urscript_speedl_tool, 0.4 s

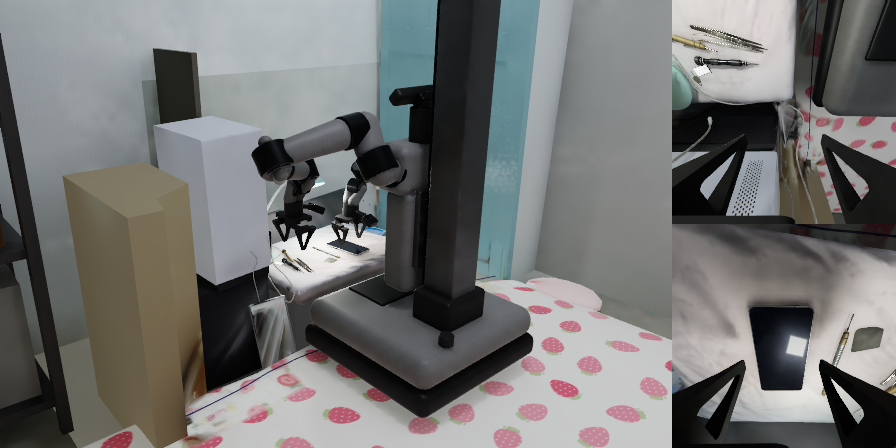R 52 780 1983, -1 100 1, -67 0 -74, 89. L -128 673 1680, -1 100 -1, 66 0 -75, 89. Camera 894, 0 34 94, 100 0 0

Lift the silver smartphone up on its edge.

speedl(in_tool([0.001, 0.001, 0.010, 0.00, 0.00, 0.00]), a=5) # right
rq_move(2) # right
speedl(in_tool([0.000, 0.000, 0.000, 0.00, 0.00, 0.00]), a=5) # left
rq_move(2) # left
